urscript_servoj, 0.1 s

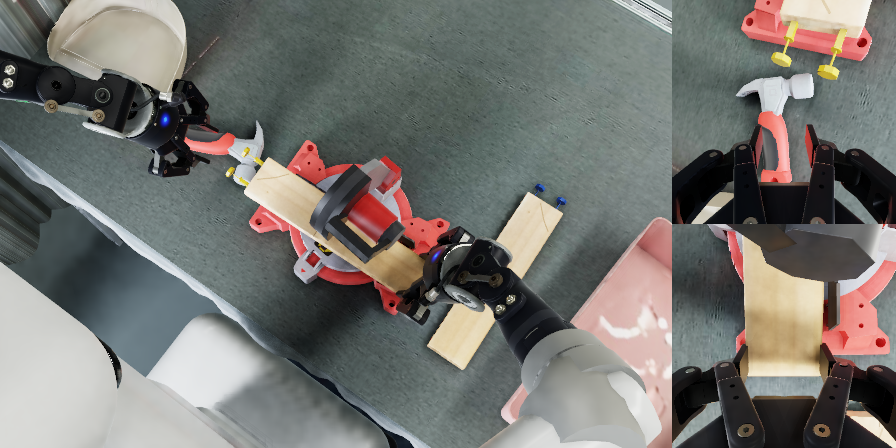R joints -81 -25 130 -75 26 -27 15, 397 -140 64, -1 33 -94, 100 3 0, 61. L joints -63 52 -104 -97 -42 -9 -31, 391 225 78, 31 -28 -91, -93 -30 -22, 45. Camera 138 -179 1102, 24 16 -96, 56 -83 0
servoj([-1.4158, -0.4296, 2.2713, -1.3130, 0.4615, -0.4788, 0.2682]) # right
rq_move(81) # right
servoj([-1.1043, 0.9112, -1.8129, -1.6851, -0.7390, -0.1517, -0.5365]) # left
rq_move(126) # left

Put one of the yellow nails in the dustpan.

servoj([-1.4270, -0.4214, 2.2877, -1.3183, 0.4577, -0.4687, 0.2655]) # right
rq_move(198) # right
servoj([-1.1384, 0.9291, -1.8333, -1.8860, -0.8660, -0.0324, -0.6850]) # left
rq_move(155) # left
